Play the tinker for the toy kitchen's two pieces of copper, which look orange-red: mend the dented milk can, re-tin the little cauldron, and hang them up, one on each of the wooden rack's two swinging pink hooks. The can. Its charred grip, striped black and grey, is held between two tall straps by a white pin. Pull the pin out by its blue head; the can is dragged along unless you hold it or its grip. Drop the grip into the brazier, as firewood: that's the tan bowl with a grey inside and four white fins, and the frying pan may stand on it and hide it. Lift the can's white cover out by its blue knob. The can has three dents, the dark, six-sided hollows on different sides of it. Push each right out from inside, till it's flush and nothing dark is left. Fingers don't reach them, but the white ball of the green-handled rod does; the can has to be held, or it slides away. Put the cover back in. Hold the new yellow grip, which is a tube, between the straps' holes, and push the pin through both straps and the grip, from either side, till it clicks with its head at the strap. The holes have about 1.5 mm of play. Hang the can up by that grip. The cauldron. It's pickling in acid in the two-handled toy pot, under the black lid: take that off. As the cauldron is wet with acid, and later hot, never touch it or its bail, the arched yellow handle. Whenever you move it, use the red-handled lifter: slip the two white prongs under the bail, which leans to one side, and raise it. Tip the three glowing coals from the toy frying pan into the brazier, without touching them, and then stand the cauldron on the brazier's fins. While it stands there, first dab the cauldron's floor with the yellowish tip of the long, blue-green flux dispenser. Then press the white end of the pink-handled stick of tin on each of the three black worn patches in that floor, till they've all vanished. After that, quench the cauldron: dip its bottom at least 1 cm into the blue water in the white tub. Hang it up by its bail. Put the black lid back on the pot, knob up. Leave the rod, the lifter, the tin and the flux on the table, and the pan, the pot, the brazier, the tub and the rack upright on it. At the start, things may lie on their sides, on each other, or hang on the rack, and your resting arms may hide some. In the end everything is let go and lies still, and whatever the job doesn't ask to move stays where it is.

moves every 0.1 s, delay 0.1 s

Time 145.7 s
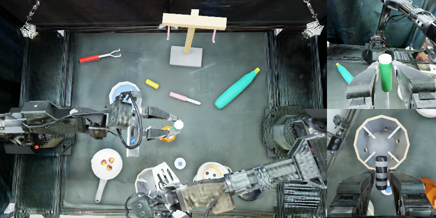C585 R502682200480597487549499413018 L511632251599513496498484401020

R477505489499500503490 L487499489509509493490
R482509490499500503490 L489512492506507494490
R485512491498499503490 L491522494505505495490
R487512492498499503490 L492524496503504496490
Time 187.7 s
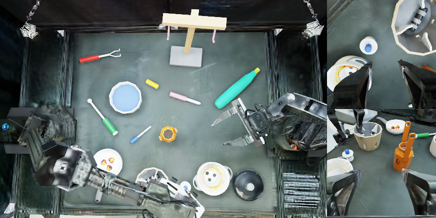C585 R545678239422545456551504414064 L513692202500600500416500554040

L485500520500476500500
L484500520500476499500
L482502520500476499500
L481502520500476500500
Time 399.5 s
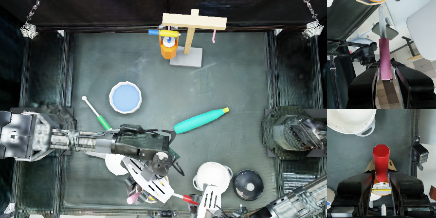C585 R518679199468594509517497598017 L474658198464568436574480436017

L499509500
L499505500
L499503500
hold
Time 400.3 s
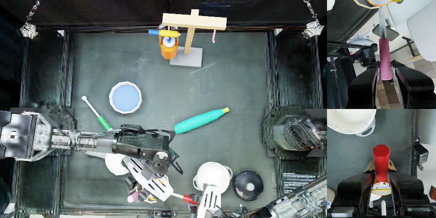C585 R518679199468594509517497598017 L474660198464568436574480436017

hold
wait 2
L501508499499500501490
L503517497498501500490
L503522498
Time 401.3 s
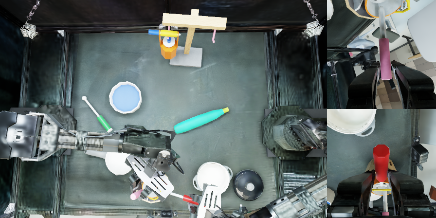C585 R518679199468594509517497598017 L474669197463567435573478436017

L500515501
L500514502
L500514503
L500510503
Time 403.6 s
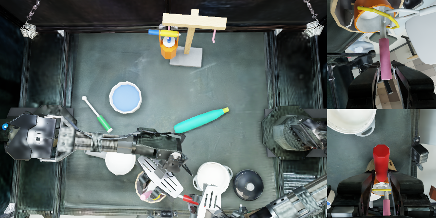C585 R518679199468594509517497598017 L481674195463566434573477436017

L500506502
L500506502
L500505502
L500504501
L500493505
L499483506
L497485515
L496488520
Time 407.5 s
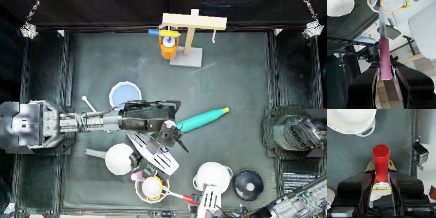C585 R518679199468594509517497598017 L477655214463567436574481436017

L501491508
L501492508
L501493507
L501495504
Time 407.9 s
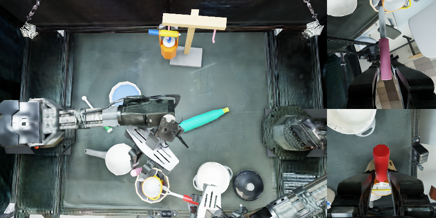C585 R518679199468594509517497598017 L477653217463567436574480436017

L501496502
L501497500
L501497500
L501497500
L501497500
L501497500
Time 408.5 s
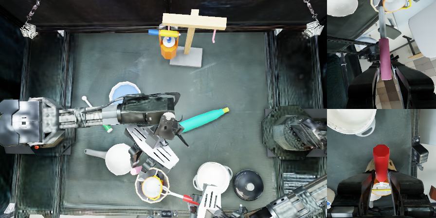C585 R518679199468594509517497598017 L477653218463568436574480436017

L501498500
hold
hold
hold
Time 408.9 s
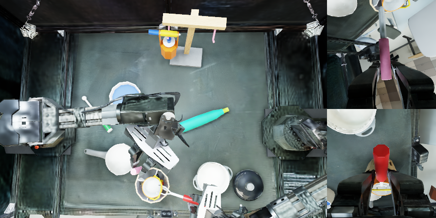C585 R518679199468594509517497598017 L477652218464568436574479436017

hold
L493505491507500502490
L486511482513501504490
L477515473519502504490
L472516468521503504490
L470516472522502502490
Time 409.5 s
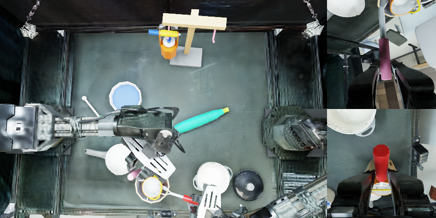C585 R518679199468594509517497598017 L473656213460575447574492433017

L470517477523502500490
L470516482523502498490
L471517484523502497490
L471517488523502495490
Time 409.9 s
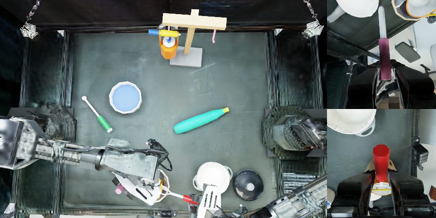C585 R518679199468594509517497598017 L464662205459586470573511432017

L472518490523503493490
L474518493522503491490
L476520496521503490490
L478521498520504488490
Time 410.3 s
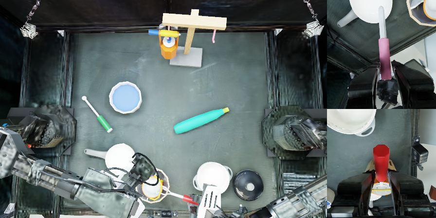C585 R518679199468594509517497598017 L455669201466594495572523435017

L480522500519505486490
R499494499 L483521501518506485490
R498489497 L484521501517507484490
R492485498 L487522502515509483490
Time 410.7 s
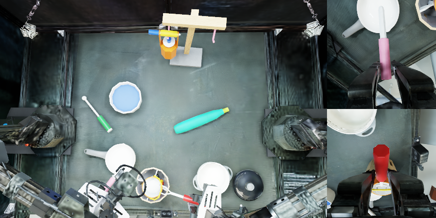C585 R518678200468594509518496598017 L449676201482597517572525436017

R488485500 L488522501513510482490
R485486502500500499490 L490522501511512482490
R482486504500501497490 L491521501510513482490
R485478505499501497490 L491522500508515482490
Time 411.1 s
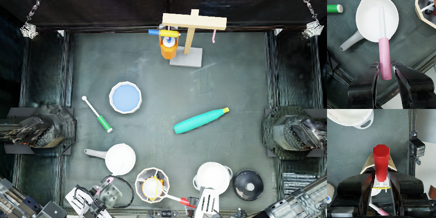C585 R515673199469595509517496599017 L445684201504595531570520431017

R490469503499500497490 L491522499506516483490
R490465507499501497490 L491523497505518484490
R487464511499502498490 L491522496504519485490
R481477523499505499490 L491518496503518488490
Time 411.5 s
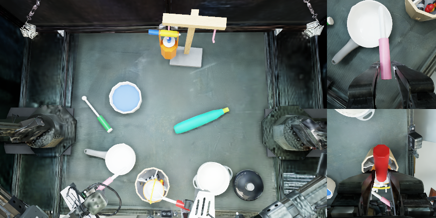C585 R512664200473596509516496599017 L443692201529590533559511420017

R476489532499506500490 L491516496502517490490
R473497536499507500490 L491515497501515491490
R481499525499505500490 L494510499501510494490
R482500525500504500490 L493511498501511495490
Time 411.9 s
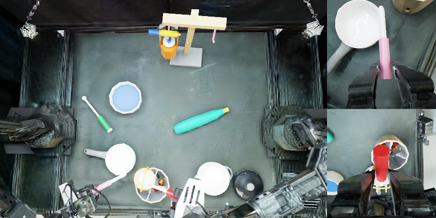C585 R504660210475596510523496597017 L440697199544586527545505411017

R480500528500504501490 L492512498501512494490
R476500535500506501490 L488514496501515494490
R481499529499505501490 L491511497501512495490
R484499530499505501490 L491516498501511496490
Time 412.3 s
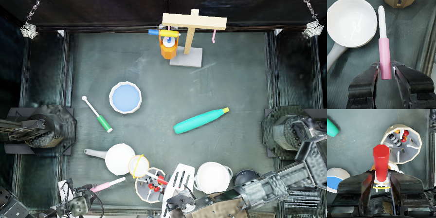C585 R498661219476596511528496596017 L438700197552583520534501406017

R484499531500505501490 L491522499501511496490
R482500538500505501490 L488526497501513497490
R486499530500504501490 L490522499502510498490
R486499531499505501490 L494525501503507499490
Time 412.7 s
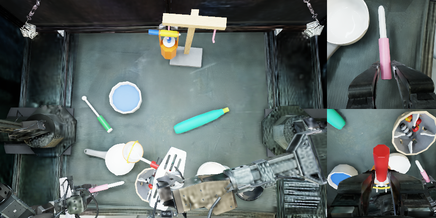C585 R494662229476596513533496594017 L435705196557582512524497403017

R485499533500505501490 L497530503503504499490
R483500538500505501490 L496535504503503500490
R487499531500504501490 L497526505504504500490
R490498532500505501490 L497516505504503500490
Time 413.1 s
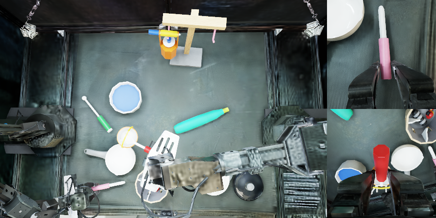C585 R489663240477596514538496592017 L435713195558581510521497402017

R490498534500504501490 L497509504503503499490
R490498535499505501490 L497507505503502499490
R491499540500505501490 L497506505504502500490
R492499542500505502490 L497506505504502500490
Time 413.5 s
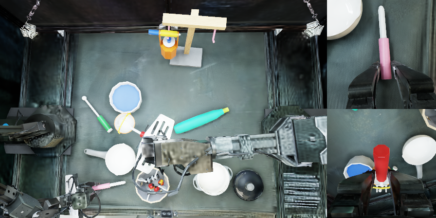C585 R486664251478596515542496590017 L435715195558581509521497402017

R494499537500505501490 L497506505503502500490
R493500538500505501490 L498504504503502500490
R492502540500505502490 L499502502
R493502533500504502490
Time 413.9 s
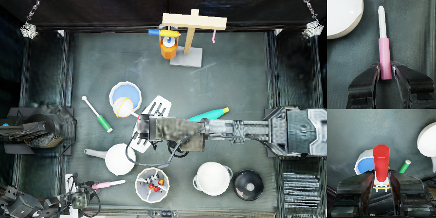C585 R484666264479596516547495588017 L434716196558581511519499402017

R496510525500503501490 L499501502
R497517517
R498524508
R500524505
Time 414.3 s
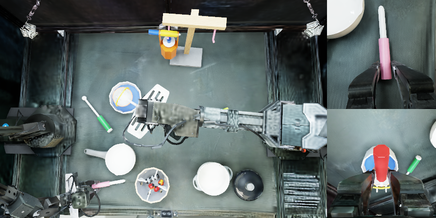C585 R483670271479596517550496587017 L434716196558581511519500402017

R501520503
R501512503
R500509503
R501509503
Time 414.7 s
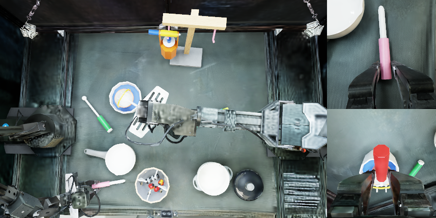C585 R482677272479596517549496587017 L434716196558581511519500402017

R501509504
R501509504
R501509504
R502509504
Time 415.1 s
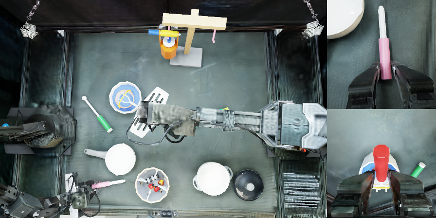C585 R482680271479596517549496587017 L434716196558581511519500402017

R501508504
R501504504
R501502504
R501501504
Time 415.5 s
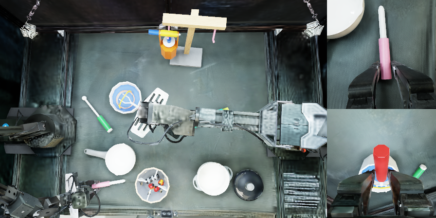C585 R482683271479596516549496587017 L434716196558581511519500402017

R501499504
R502500504
R502500505
R501500503
R500498502
R500497501
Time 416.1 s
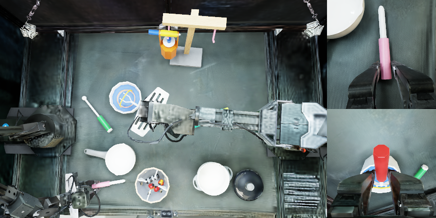C585 R483683272479596517550496587017 L434716196558581511519500402017

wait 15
R500487500 L500501499499500500520
R500474500 L500501499500500500520
R499461501500501501490 L501500500500500500516
R498456500
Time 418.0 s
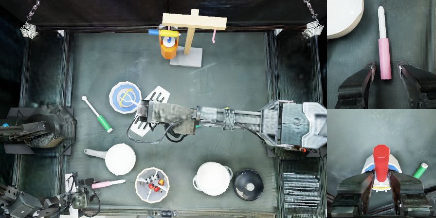C585 R483679272480596517551495586017 L434716196558581511519500402034

R508458502500507502490
R518462506500513501490
R527469508500518501490
R532478509501521501490
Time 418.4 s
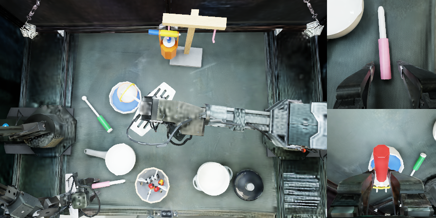C585 R488665273481596519560496580017 L434716196558581511519500402036

R535487510501522500490
R536489509500521499490
R537491509500521499490
R539492509500522499490
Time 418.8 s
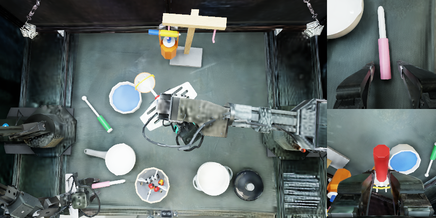C585 R502659275485596523579497561017 L434716196558581511518500402036

R539492508500522499490
R539493507500522498490
R539493506500522498490 L499490500
R539493506500522498490 L497480500
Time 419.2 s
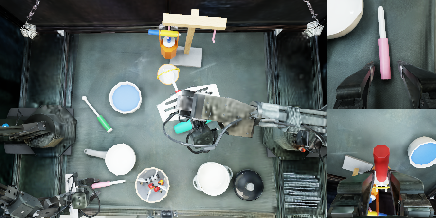C585 R518654276492596526593498535017 L434716196558581511518500402036

R539494505500521498490 L496467498
R537495505500520498490 L496460495
R527499504500514498490 L496468495498499499500
R521501506500511498490 L497469495
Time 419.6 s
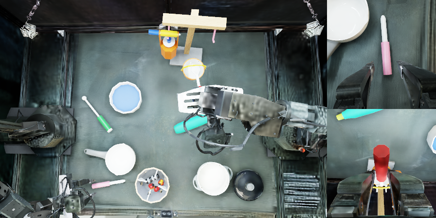C585 R532650277499596527599498510017 L433706197558581512519501402036

R518502507500510498490 L498469495
R517502509499509498490 L498470496
R512502507499507498490 L498476496
R507504508499504498490 L499480496
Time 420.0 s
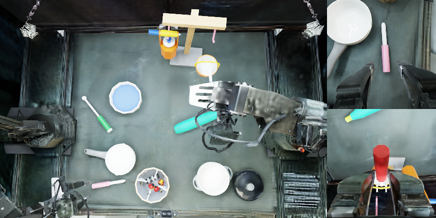C585 R539648278502596527600499498017 L432697197558580512520501402036

R502506508500502497490 L499483496
R500507509 L500484496
R500507509 L500486495
R499507508 L500487494
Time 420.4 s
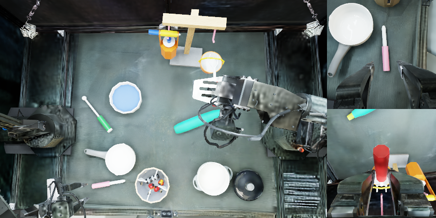C585 R541648280503596527600499495017 L432692197558581512520501402036

R498507507 L500488494
R498507507 L500488495
R498507507 L500488495
R497507506 L500491495
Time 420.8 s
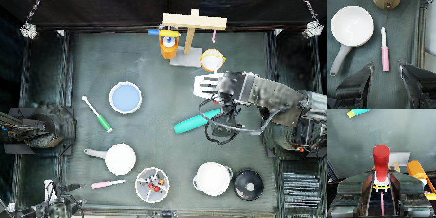C585 R542648282503596527600498495017 L432689197558581512520501402036

R497507503 L500494495
R496507502 L500496495
R496507501 L500496495
R496507501 L500496495
R496507501 L500497495
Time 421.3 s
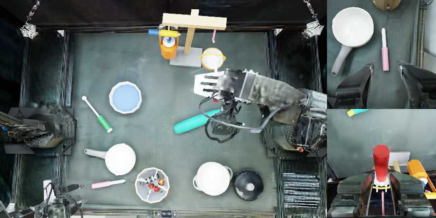C585 R542648283503596528600498495017 L432688197558581512520501402036

R497506501 L500498496
R498503501 L500498497
R498502501 L500499498
hold
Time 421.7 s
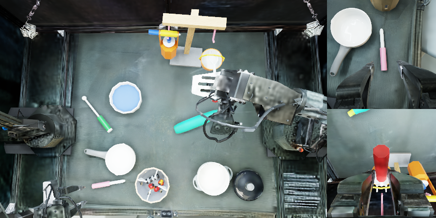C585 R541649283505596527600496495017 L432687196558581511519500402036

hold
hold
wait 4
R501500505
R501500509
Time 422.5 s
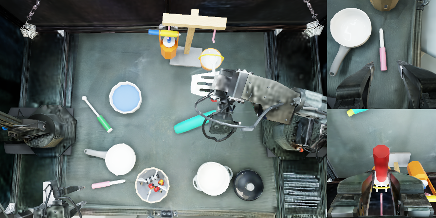C585 R541649284505596527600496496017 L432687196558581511519500402036

R502499513
R502500514
R501499513
R501498511
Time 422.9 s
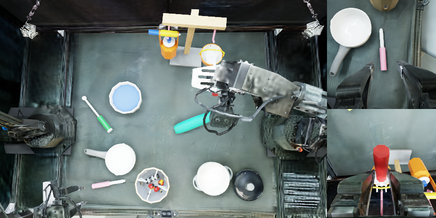C585 R542649288505596527600496495017 L432687196558581511519500402036

R501495509
R501495508
R501495507
R500495507
